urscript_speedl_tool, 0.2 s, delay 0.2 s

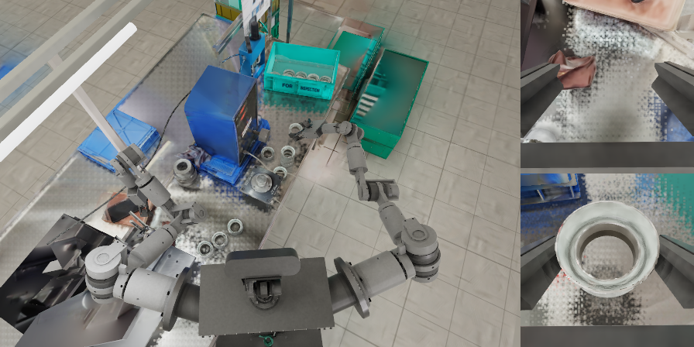R 152 1319 941, -54 70 47, 64 -3 77, 70. L -509 1252 499, 1 100 -2, -5 2 100, 74. Camera 1390, -2 89 46, 100 2 0

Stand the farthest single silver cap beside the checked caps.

speedl(in_tool([0.200, -0.170, -0.115, 0.02, 0.19, -0.17]), a=5) # right
rq_move(35) # right
speedl(in_tool([0.000, 0.000, 0.000, 0.00, 0.00, 0.00]), a=5) # left
rq_move(0) # left
